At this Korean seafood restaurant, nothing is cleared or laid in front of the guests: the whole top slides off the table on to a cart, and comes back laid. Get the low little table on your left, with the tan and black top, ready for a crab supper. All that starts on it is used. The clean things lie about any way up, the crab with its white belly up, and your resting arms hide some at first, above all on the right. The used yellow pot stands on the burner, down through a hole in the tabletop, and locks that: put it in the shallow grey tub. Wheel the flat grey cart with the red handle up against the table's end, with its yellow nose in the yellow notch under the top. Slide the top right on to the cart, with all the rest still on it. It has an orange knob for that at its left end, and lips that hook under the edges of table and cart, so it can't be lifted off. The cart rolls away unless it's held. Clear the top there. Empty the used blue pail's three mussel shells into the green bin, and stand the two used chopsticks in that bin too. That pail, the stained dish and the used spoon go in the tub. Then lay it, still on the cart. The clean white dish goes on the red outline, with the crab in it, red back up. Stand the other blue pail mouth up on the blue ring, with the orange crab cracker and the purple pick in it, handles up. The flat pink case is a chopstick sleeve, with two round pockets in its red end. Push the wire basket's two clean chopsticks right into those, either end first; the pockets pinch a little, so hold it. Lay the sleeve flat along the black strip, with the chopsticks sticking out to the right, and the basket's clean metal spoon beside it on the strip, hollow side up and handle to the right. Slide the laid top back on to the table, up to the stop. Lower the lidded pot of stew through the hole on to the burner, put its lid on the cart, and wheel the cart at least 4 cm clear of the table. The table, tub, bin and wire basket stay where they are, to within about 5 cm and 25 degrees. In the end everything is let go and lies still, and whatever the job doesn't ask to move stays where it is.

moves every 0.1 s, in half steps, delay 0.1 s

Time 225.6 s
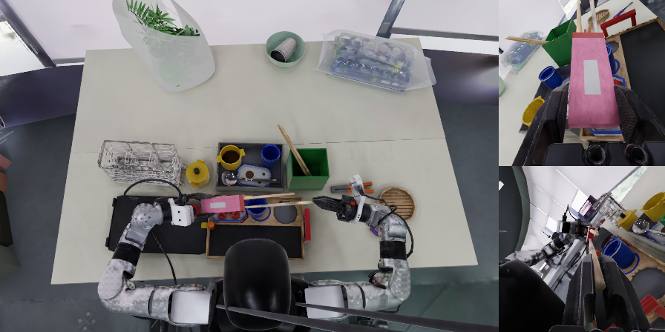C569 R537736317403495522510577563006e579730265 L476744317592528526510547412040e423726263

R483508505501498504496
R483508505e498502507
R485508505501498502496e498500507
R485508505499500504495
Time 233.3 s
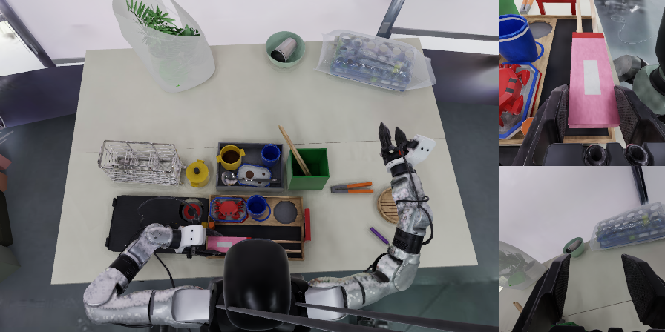C569 R588712359499512599587549495047e579722272 L480755292588548499498500400040e420714256

R584484502501546510500
R583488498497546511500
R574500495493544512500
R569510492489542514500
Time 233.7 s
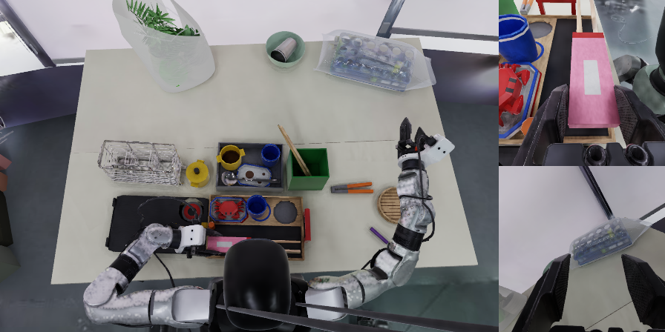C569 R601710359525515596578555471047e578722275 L480755292588548499498500400040e420714256

R555522488486540515500
R548528486484538517500
R537536483483536520500
R532538480482534522500
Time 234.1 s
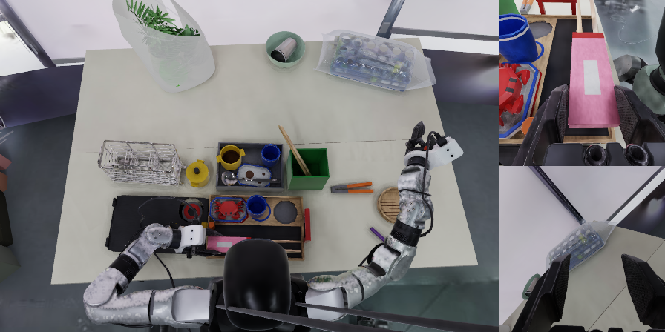C569 R610716357544529585563558448047e577722278 L480755292588548499498500400040e420714256

R523542479480532523500
R518546478480530525500e482510524
R510550478478528525500e481512527
R511550474475528522500
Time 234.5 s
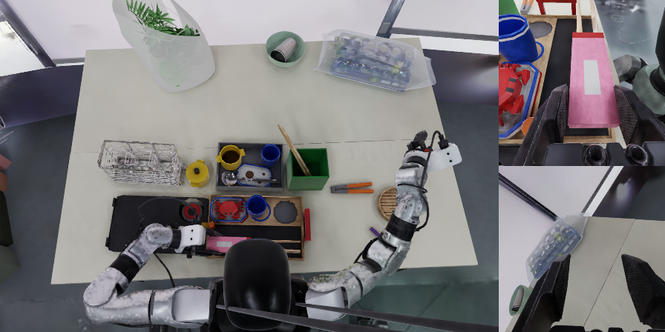C569 R612726354551548572542559431047e575724281 L480755292588548499498500400040e420714256

R508548471473528521500
R498552473471526521500
R486554475469522522500
R476556476467518522500
